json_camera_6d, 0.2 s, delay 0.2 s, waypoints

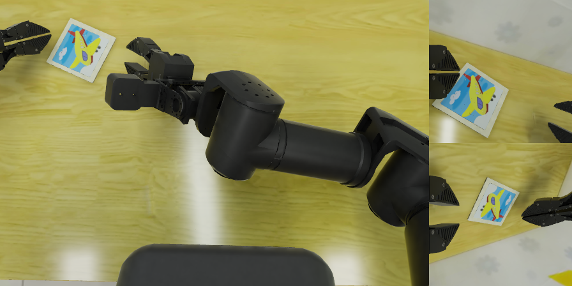R -154 -165 823, -54 -39 74, 19 -92 -35, 27. L -343 -213 848, 43 -39 81, 22 92 32, 3. Camera 857, -2 -17 -99
{"right": {"position": [-0.154, -0.165, 0.823], "rotation": [-0.821, 0.049, -0.569, 0.187, -0.918, -0.350], "gripper": 0.027}, "left": {"position": [-0.343, -0.213, 0.848], "rotation": [0.874, -0.042, -0.485, 0.223, 0.920, 0.323], "gripper": 0.003}}

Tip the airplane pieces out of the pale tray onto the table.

{"right": {"position": [-0.194, -0.171, 0.845], "rotation": [-0.824, 0.433, -0.365, -0.242, -0.852, -0.464], "gripper": 0.020}, "left": {"position": [-0.353, -0.222, 0.864], "rotation": [0.903, 0.284, -0.321, -0.150, 0.911, 0.385], "gripper": 0.000}}
